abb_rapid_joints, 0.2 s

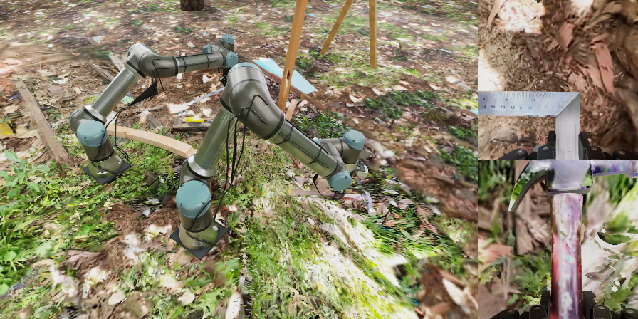R joints 42 -63 105 -132 -90 -167, 491 -647 78, 0 0 -100, -87 -50 0, 35. L joints 76 -33 42 -99 -90 89, 852 232 135, 0 0 -100, 98 -21 0, 25. Camera -418 -825 1040, 59 45 -67, 61 -79 0
T_ROB_R: MoveAbsJ [42.2,-62.9,105.0,-131.9,-89.9,-167.5], vmax, fine, tool0;
T_ROB_R: g_MoveTo 35.4;
T_ROB_L: MoveAbsJ [75.9,-32.9,41.5,-98.6,-90.0,88.6], vmax, fine, tool0;
T_ROB_L: g_MoveTo 25.0;

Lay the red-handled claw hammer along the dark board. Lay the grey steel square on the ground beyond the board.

T_ROB_R: g_MoveTo 0.0;
T_ROB_L: MoveAbsJ [79.1,-30.4,37.8,-97.2,-89.9,89.1], vmax, fine, tool0;
T_ROB_L: g_MoveTo 0.1;
